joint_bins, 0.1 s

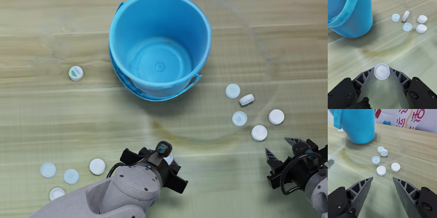R joints -144 -60 104 -126 21 27 14, 270 -249 62, 67 25 -71, 35 -94 0, 47. L joints 73 -51 -20 -122 -75 43 56, 272 -5 38, 41 -29 -87, -57 -82 0, 35. Camera 100 15 1097, 26 -3 -97, -12 -99 0

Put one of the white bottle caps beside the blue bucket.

137 128 120 134 126 129 126 151 125 123 128 134 127 129 126 91
